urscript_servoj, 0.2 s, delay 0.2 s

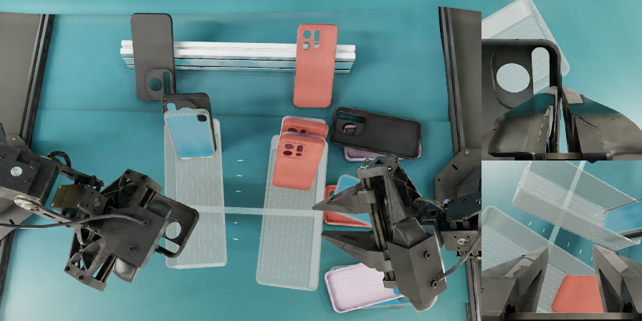R joints 26 -32 45 -40 34 19, -75 -131 239, 2 81 -59, 84 31 45, 34. L joints -12 -13 31 -12 46 17, -110 114 168, -24 -39 -89, -91 41 7, 2. Camera -158 -31 790, 28 3 -96, 4 -100 -2
servoj([0.4581, -0.5555, 0.7809, -0.7025, 0.5852, 0.3242]) # right
rq_move(130) # right
servoj([-0.2174, -0.2309, 0.5479, -0.2102, 0.8030, 0.2981]) # left
rq_move(248) # left

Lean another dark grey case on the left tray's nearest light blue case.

servoj([0.5825, -0.4645, 0.6682, -0.8559, 0.6539, 0.2989]) # right
rq_move(129) # right
servoj([-0.2102, -0.1590, 0.4556, -0.3412, 0.7809, 0.5597]) # left
rq_move(255) # left
